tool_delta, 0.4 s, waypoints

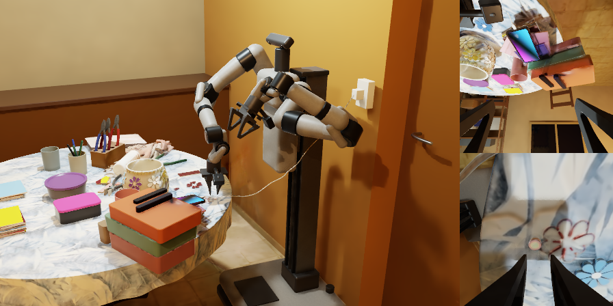R -64 788 1708, -1 100 0, -97 -2 -22, 25. L 19 483 1543, -56 81 -20, 36 1 -93, 89. Camera 816, 0 34 94, 100 0 0

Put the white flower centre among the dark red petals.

R509496500501500501499 L500500500
